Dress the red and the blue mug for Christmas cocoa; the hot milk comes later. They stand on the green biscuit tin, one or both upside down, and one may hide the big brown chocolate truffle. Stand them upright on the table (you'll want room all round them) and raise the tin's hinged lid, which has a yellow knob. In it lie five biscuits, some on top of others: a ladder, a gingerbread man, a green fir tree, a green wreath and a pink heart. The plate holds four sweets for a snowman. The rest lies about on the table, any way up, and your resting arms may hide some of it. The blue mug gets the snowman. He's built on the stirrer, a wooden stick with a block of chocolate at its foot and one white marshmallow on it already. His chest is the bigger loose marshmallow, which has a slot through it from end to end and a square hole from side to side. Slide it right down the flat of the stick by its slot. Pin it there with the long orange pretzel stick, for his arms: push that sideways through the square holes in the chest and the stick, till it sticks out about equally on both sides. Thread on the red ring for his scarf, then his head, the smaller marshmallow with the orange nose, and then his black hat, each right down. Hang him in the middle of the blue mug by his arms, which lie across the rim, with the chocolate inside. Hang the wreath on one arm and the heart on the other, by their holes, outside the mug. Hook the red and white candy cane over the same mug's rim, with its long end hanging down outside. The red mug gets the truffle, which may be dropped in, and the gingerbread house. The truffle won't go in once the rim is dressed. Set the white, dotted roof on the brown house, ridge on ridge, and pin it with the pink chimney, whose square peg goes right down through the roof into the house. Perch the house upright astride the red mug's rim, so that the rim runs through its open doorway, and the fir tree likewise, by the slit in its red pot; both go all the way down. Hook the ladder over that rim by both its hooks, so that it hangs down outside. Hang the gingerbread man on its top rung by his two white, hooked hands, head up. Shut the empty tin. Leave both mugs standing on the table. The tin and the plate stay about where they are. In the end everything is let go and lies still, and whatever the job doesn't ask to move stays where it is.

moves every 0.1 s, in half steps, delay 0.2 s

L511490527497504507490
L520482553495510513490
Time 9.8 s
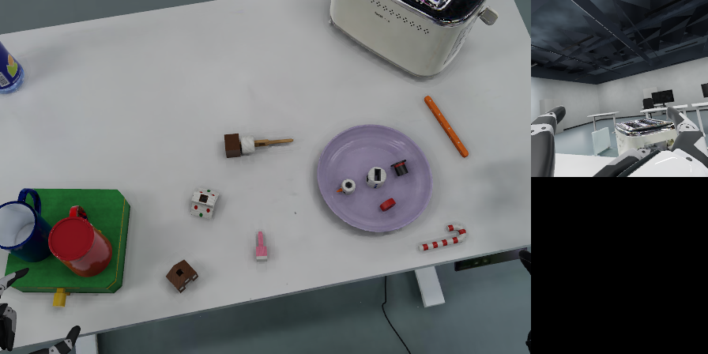C568 R602675349451448570576514563105e595692232 L423695280565539565441471576095e428683164

L527468569497514516495
L515476546500510512500
L519476547499510514500
L526484556495512517500
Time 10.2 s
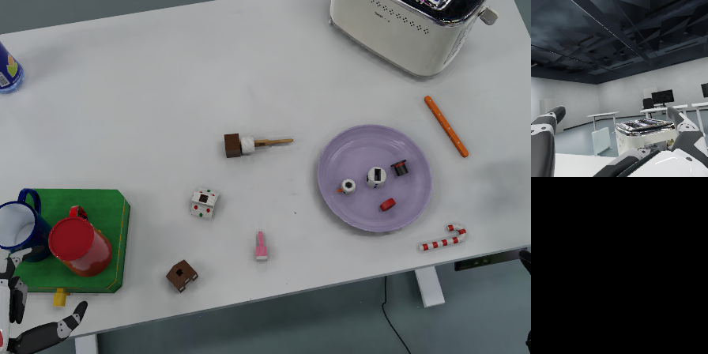C568 R602675349451448570576514563105e595692232 L427693289565546560448471580088e423686172

L529476569496514520500
L518480544500510512500
L517486538500508512490
L523498541495510515490
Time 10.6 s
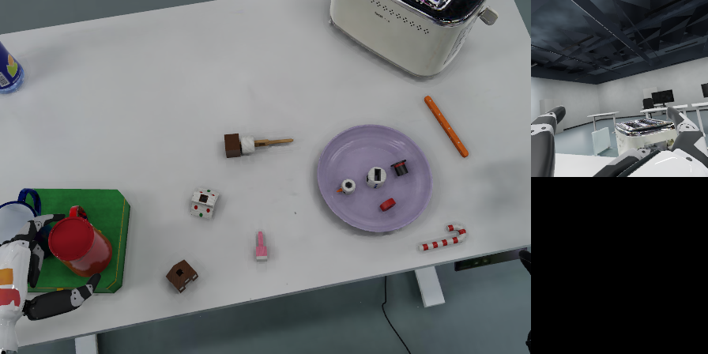C568 R602675349451448570576514563105e595692232 L432690299565555553458469585088e417688183

L534496556494514519500
L539498563493516523500
L532496555496514520500
L526494546497512516491
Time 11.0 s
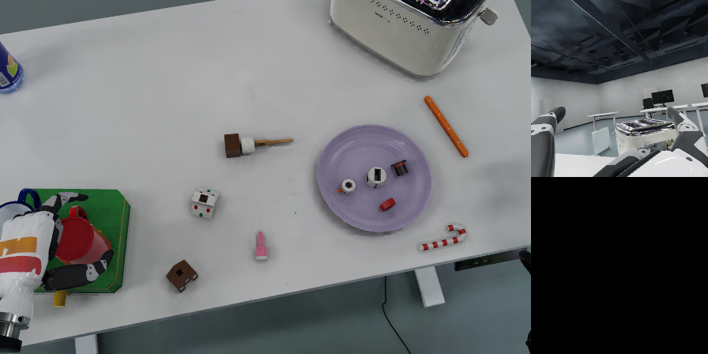C568 R602675349451448570576514563105e595692232 L438692307562565544469469590078e413688194

L526502542495512517491
L534510545494514521491
L541514551494516521495
L545518550494518521493
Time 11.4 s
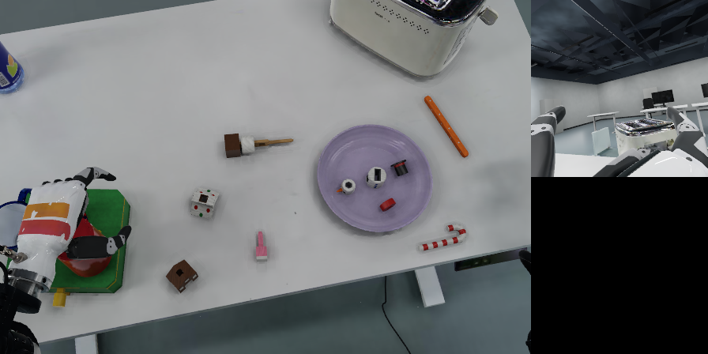C568 R602675349451448570576514563105e595692232 L444694316557575534482471594068e411687208

L548518548493518523495
L541518539494516519488
L539516532497514516490
L521510518498506510500
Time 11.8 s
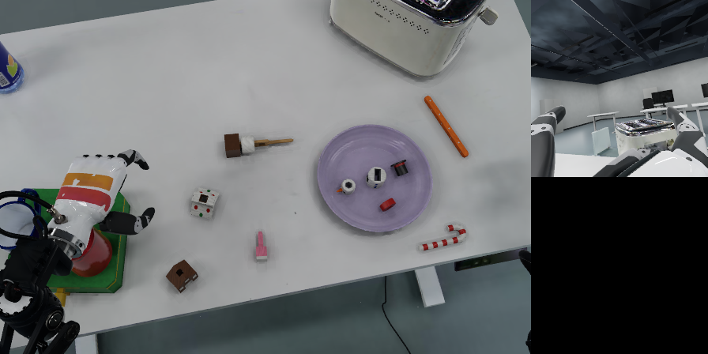C568 R602675349451448570576514563105e595692232 L453700325547585523498476597057e411685221

L520510512498506508500
L520518510498506510500
L522520510497508507500
L518514510497506506500
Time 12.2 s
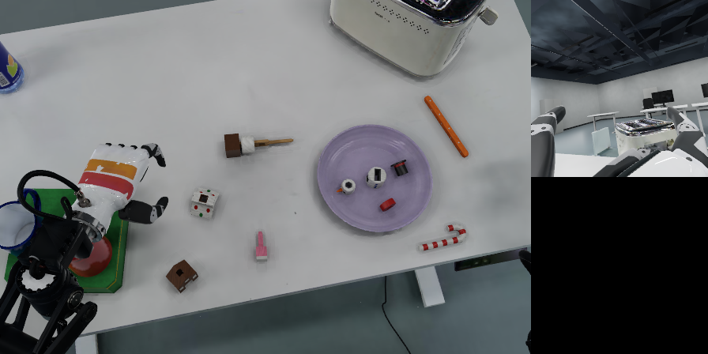C568 R602675349451448570576514563105e595692232 L458703328541589518505478597050e413683228

L515512507499504506500
L513510505499504506500
L509508504
L509506504499504504500
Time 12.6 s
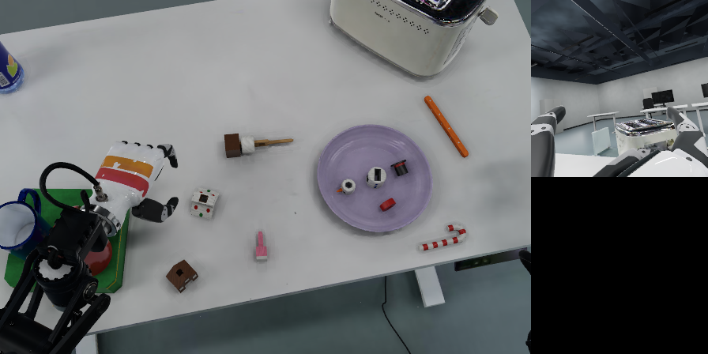C568 R602675349451448570576514563105e595692232 L461707329538591515510480598050e415682231

L509506504
L509504504499502504500
L507506503
L506504503
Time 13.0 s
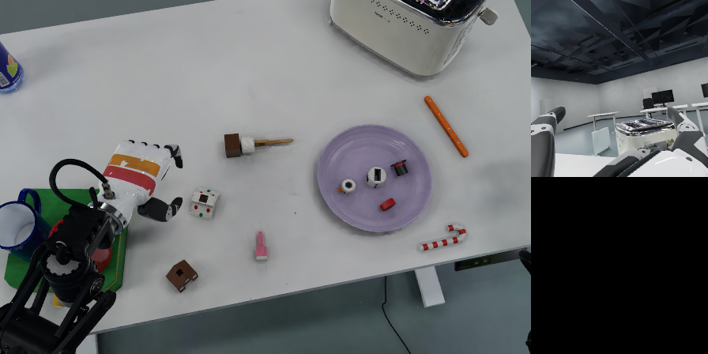C568 R602675349451448570576514563105e595692232 L463708330536592513512481597050e416682232

Le493492505
Le493492505
L493496503
L496496501
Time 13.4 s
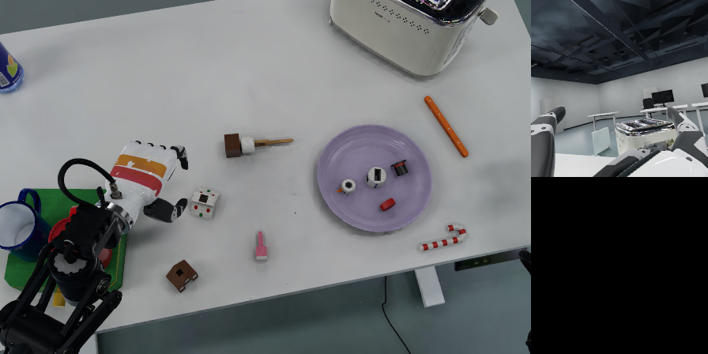C568 R602675349451448570576514563105e595692232 L464710330535593513513482598050e416682233

L498498502
hold
hold
L514522501497506507493
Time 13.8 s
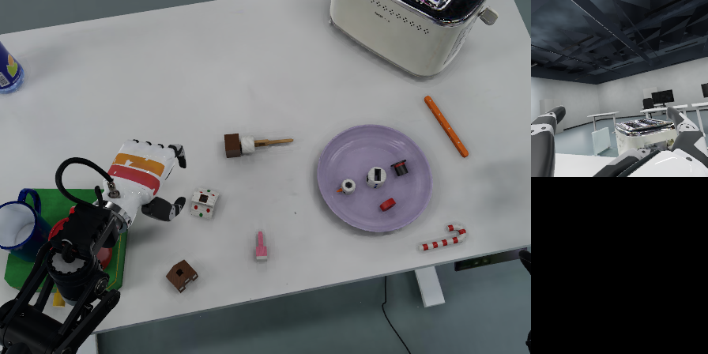C568 R602675349451448570576514563105e595692232 L464709330535593513513482597050e416681234

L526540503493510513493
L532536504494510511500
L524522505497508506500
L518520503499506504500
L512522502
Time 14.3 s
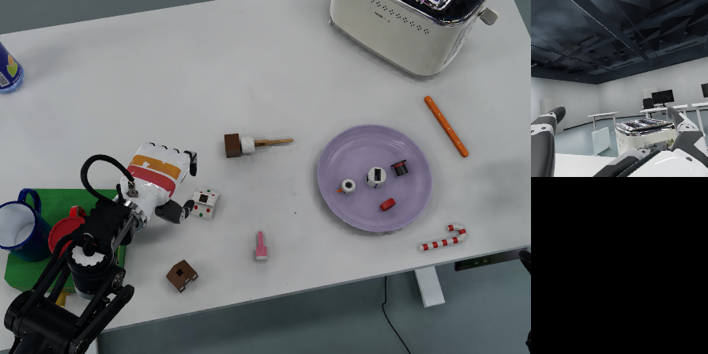C568 R602675349451448570576514563105e595692232 L467716330529595508519486597044e418681237

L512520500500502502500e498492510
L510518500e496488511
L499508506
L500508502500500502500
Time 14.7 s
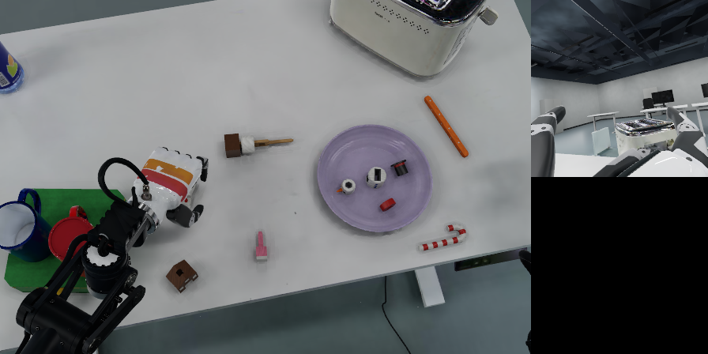C568 R602675349451448570576514563105e595692232 L470721330527596507522487597044e419680238

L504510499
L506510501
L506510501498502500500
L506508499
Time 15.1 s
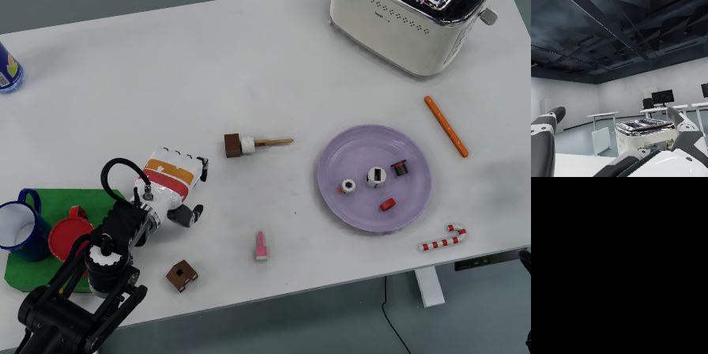C568 R602675349451448570576514563105e595692232 L470722331526596507522488597044e419679239

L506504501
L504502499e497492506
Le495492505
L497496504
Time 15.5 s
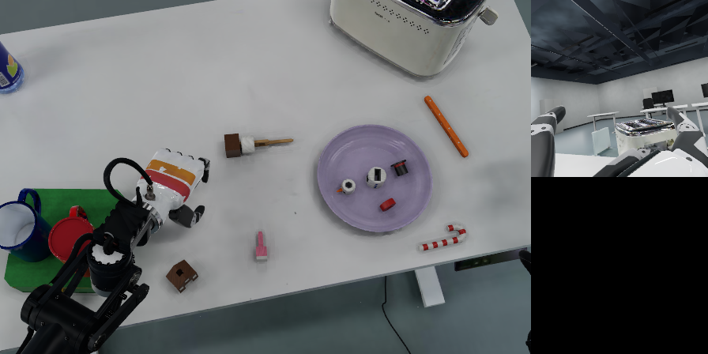C568 R602675349451448570576514563105e595692232 L471724331526596505522489597044e419679240

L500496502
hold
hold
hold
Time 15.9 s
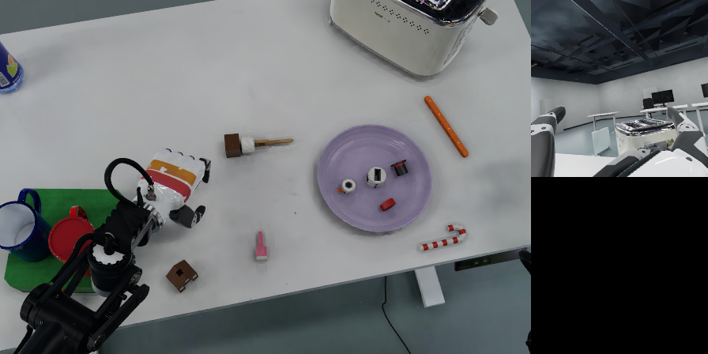C568 R602675349451448570576514563105e595692232 L471724331526596506523488597044e419678240

L482496509501500516500
L462492519504500531500
L454484526505500536500
L452484525505500536500
L452484525505502536500
L452484527505502538500e494456531
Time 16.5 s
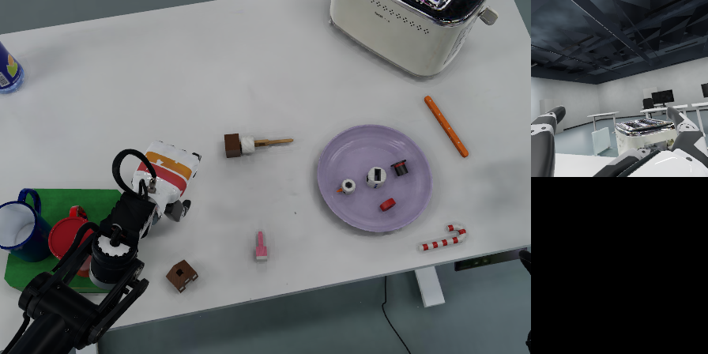C568 R602675349451448570576514563105e595692232 L464723334506600507525492597043e418674244

L454484526505500536500e496454532
L458478526507498528500
L468484520504500521500
L477500512501500515500
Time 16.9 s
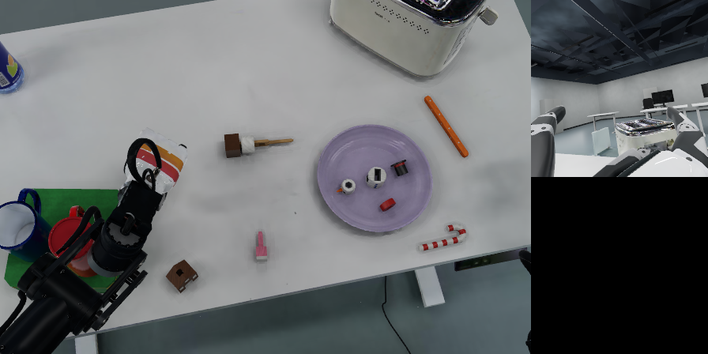C568 R602675349451448570576514563105e595692232 L455721338481598510527496596043e417668249

L486510508500500508500e504482513
L493516505501500506500e502482513
L490502510503500505500
L492504509
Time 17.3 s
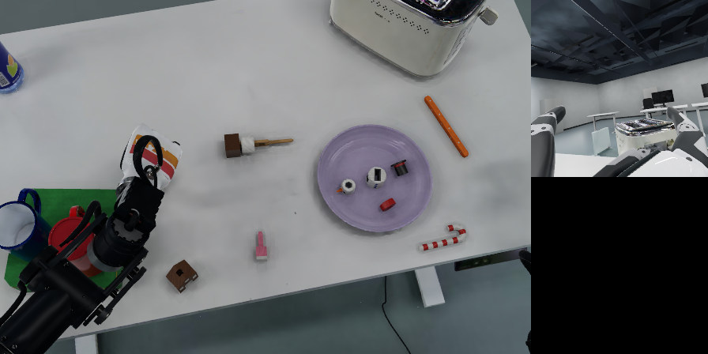C568 R602675349451448570576514563105e595692232 L451722340473596510528498596043e418665251

L493508503501500504500
L496510501
L496512501
L496510501500500502500e503490507
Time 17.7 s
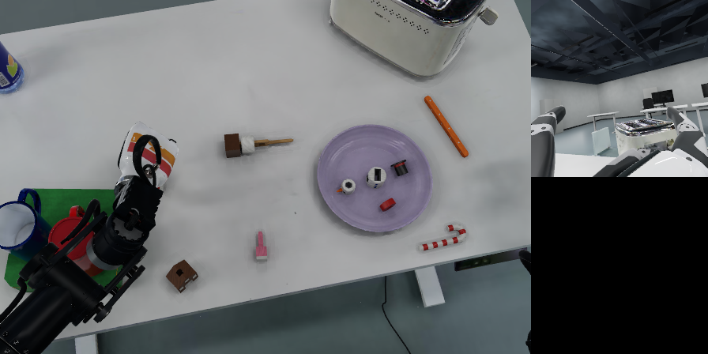C568 R602675349451448570576514563105e595692232 L449723341470595512528497596043e418663252

L498506500e502488509
L499492506
L497496504
hold
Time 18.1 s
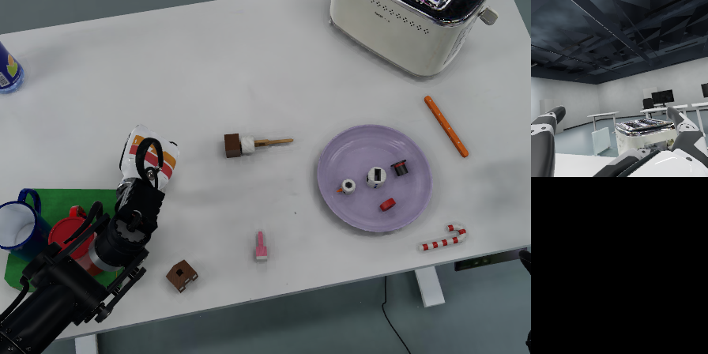C568 R602675349451448570576514563105e595692232 L449725341469594511528497596043e419663252

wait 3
L496510501500496500494
L494520501500492500494
L498524500498492500500
L502520498498494500500
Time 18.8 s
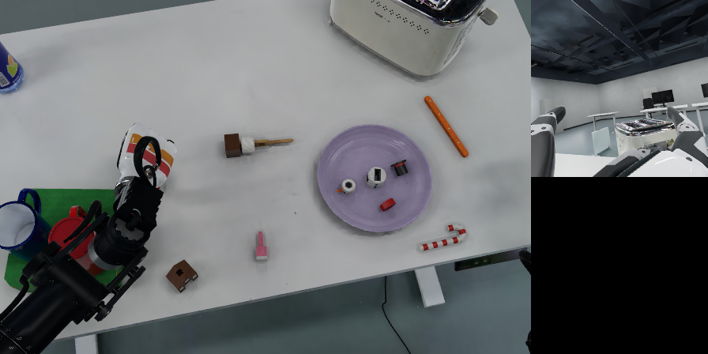C568 R602675349451448570576514563105e595692232 L448725342468594511526497597039e419663253

L502514500500496500500
L502512500500498500492
L500512500500498500492
L500512498
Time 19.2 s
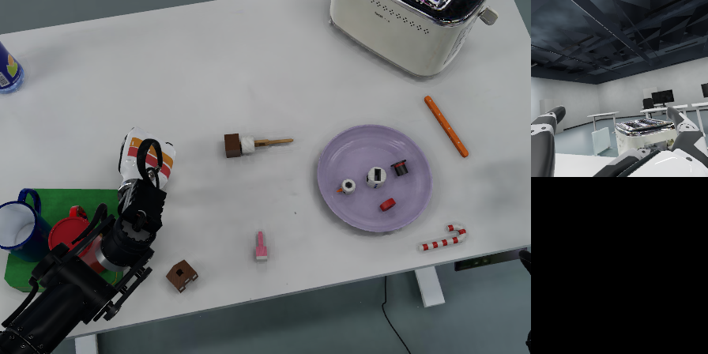C568 R602675349451448570576514563105e595692232 L447729342468594510522498598036e422665253

L500514498
L502512500
L502506498500502500491
L504502499500502500491
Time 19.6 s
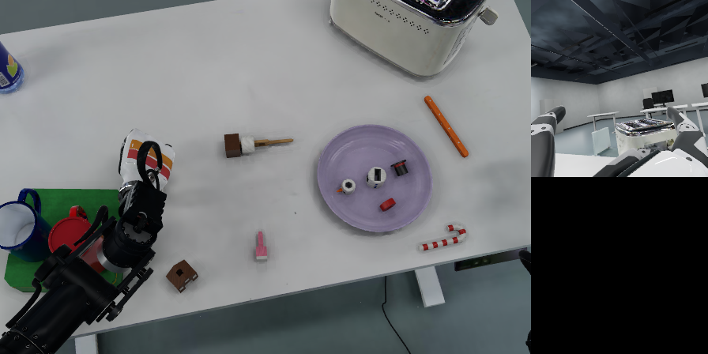C568 R602675349451448570576514563105e595692232 L447731342468594509521497598030e422666253

L502502498498502500477
L502502498498502500481
L502502498500500500487
L502502498500500500487
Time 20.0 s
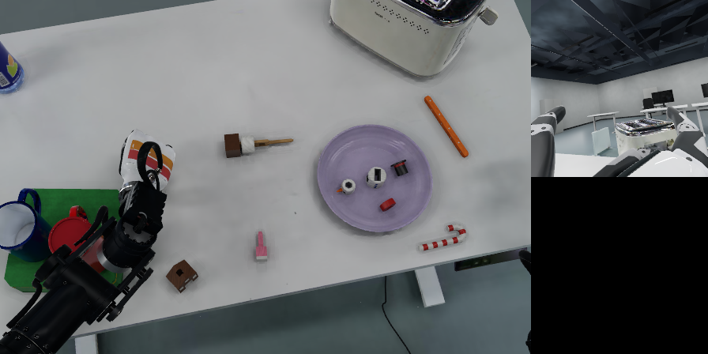C568 R602675349451448570576514563105e595692232 L447731342468594509521497598017e423666253

L500502498500500500487
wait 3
L500478500
L500454500
L505428487502508500490
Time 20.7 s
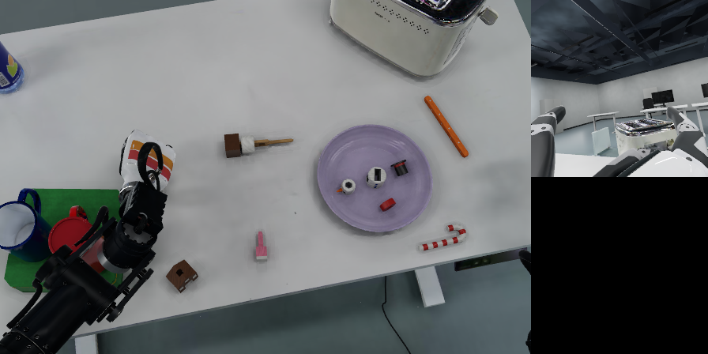C568 R602675349451448570576514563105e595692232 L447731341468594509521498598017e422665253

L510420467502518500490
L512436451502524500490
L511454445502526500490
L507472453502522500490
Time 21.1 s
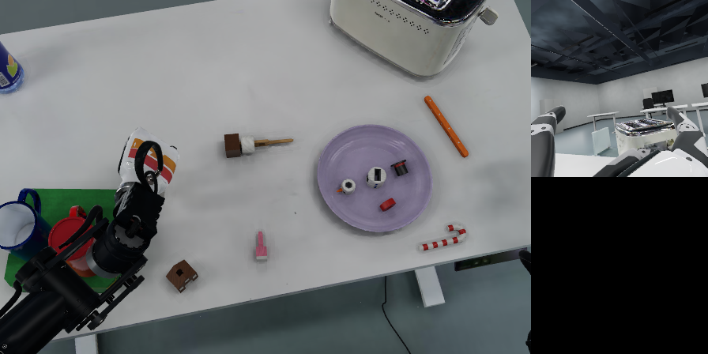C568 R602675349451448570576514563105e595692232 L451719336469595511530498595017e414661250

L508480449502522502490
L514484440502528502490
L512488451502522500490
L507492453502522500490
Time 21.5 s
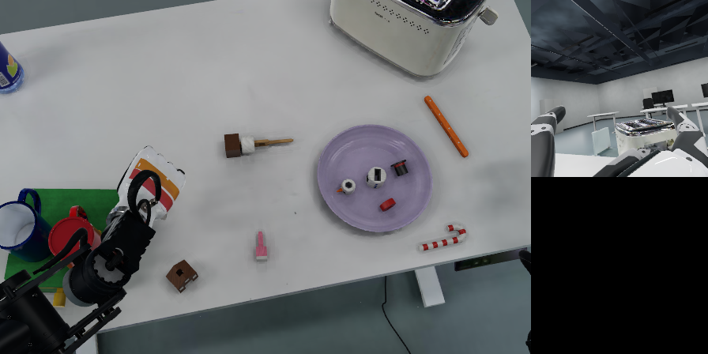C568 R602675349451448570576514563105e595692232 L455714325472594517548498588017e405656245

L516496440500528500490
L512496451500522500490
L508500457502518500490
L513506456502520500490e484474487
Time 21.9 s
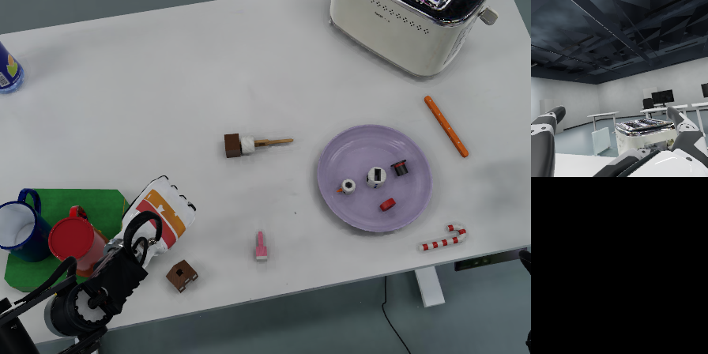C568 R602675349451448570576514563105e595692232 L459713313476594522563498578017e399652239

L513510456500520500490e487472491
L506494479504514501490
L505504487502510500490
L504512489500506500490
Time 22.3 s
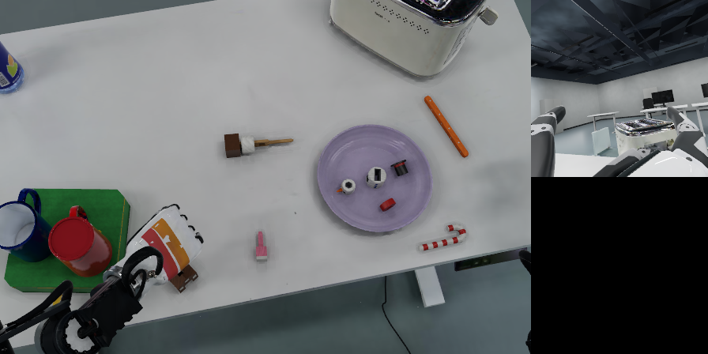C568 R602675349451448570576514563105e595692232 L461715304479595525573498568017e397649236

L502514490500504500490
L502512492502504500490e502484509
L501510494e504480513
L503494505504504501490
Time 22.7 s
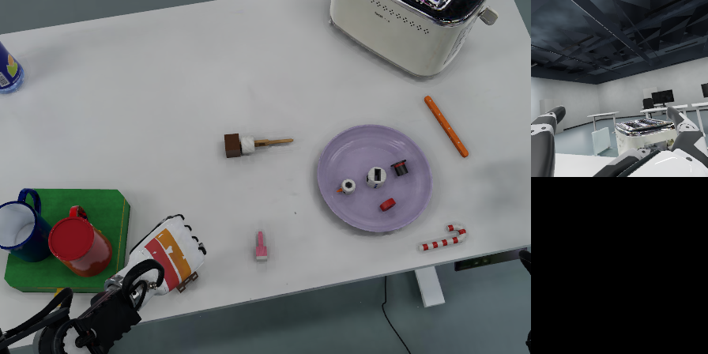C568 R602675349451448570576514563105e595692232 L462718301480595526576498565017e396649236

L504498501
L502504498
L503506496502504500490
L502504498e506484511
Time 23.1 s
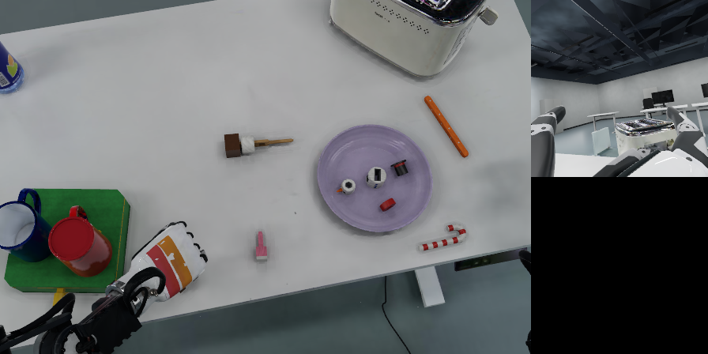C568 R602675349451448570576514563105e595692232 L463719300480594527578498563017e396646237

Le506482513
L502488513
L501494506
L501496504
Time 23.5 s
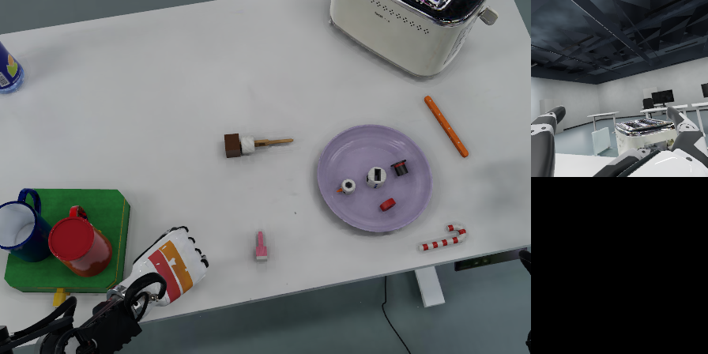C568 R602675349451448570576514563105e595692232 L463721299481594527579498562017e397645238

L501496504
hold
hold
hold
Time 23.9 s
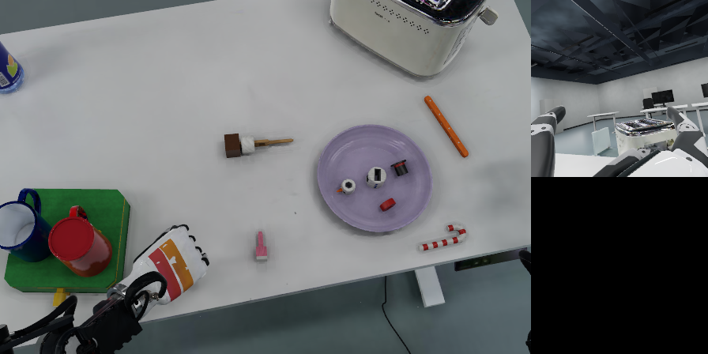C568 R602675349451448570576514563105e595692232 L463720299481594528579498562017e397645238

L498502502502496498490
L496506501504494499490
L498510498
L503514496e508494512
L502512498e509490516
L503500505
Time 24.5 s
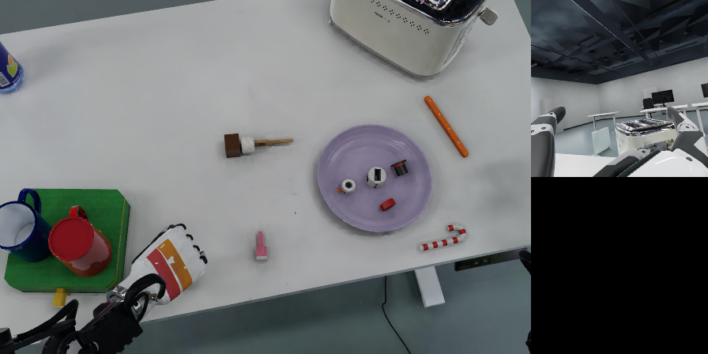C568 R602675349451448570576514563105e595692232 L462722299480594528577497564017e397646238

L502504502
L500504500
hold
L500502498500500500520
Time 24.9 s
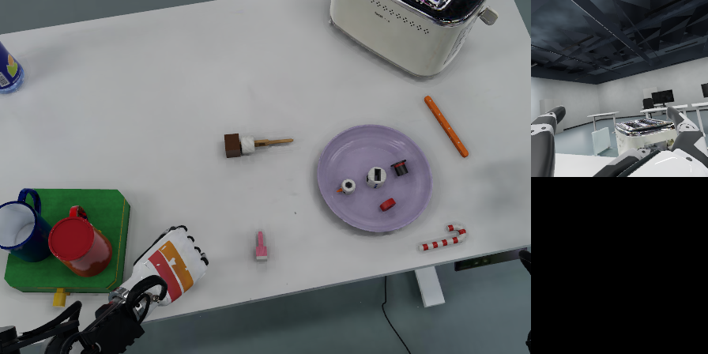C568 R602675349451448570576514563105e595692232 L463723300481594529577496564017e398645240

L500502498500500500520
L500502498500500502516
L500500500500500502505
hold
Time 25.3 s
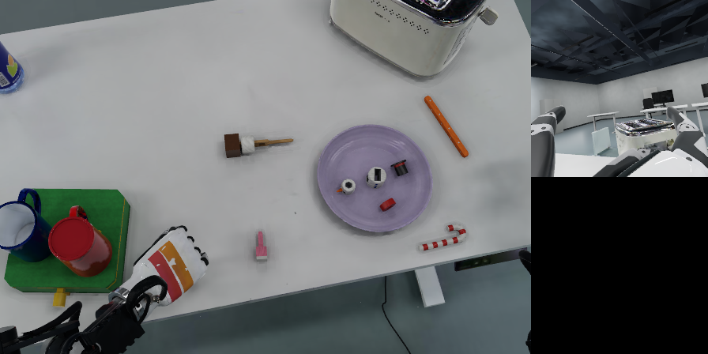C568 R602675349451448570576514563105e595692232 L463723300480594529577496564026e398645240

hold
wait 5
R470502498502492490486 L501490496500500500506
R439502498506486481486 L503478494500500498506
R439504498506484481494 L502476498500500498505
